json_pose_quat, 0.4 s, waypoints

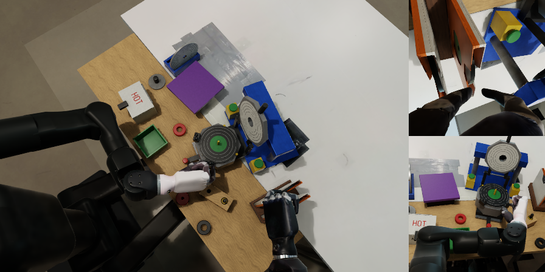R 596 -246 152, 58 32 -75, -6 94 35, 11, tips -19 90 179, -20 122 189, -27 87 128, -44 92 126, -64 97 121. L 474 -64 92, 75 43 -50, 50 -87 1, 25, tips -2 103 163, -4 152 168, 13 111 115, 30 104 112, 46 110 111. Camera 399 -187 917, 13 24 -96, 85 -52 -1
{"right": {"position": [0.596, -0.246, 0.152], "rotation": [0.303, 0.024, 0.936, 0.177], "gripper": 0.011, "thumb": [-0.019, 0.090, 0.179], "index": [-0.020, 0.122, 0.189], "middle": [-0.027, 0.087, 0.128], "ring": [-0.044, 0.092, 0.126], "little": [-0.064, 0.097, 0.121]}, "left": {"position": [0.474, -0.064, 0.092], "rotation": [0.126, -0.838, -0.226, -0.481], "gripper": 0.025, "thumb": [-0.002, 0.103, 0.163], "index": [-0.004, 0.152, 0.168], "middle": [0.013, 0.111, 0.115], "ring": [0.030, 0.104, 0.112], "little": [0.046, 0.110, 0.111]}}

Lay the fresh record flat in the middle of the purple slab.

{"right": {"position": [0.596, -0.245, 0.152], "rotation": [0.299, 0.022, 0.937, 0.178], "gripper": 0.016}, "left": {"position": [0.474, -0.063, 0.116], "rotation": [0.129, -0.837, -0.228, -0.480], "gripper": 0.000}}
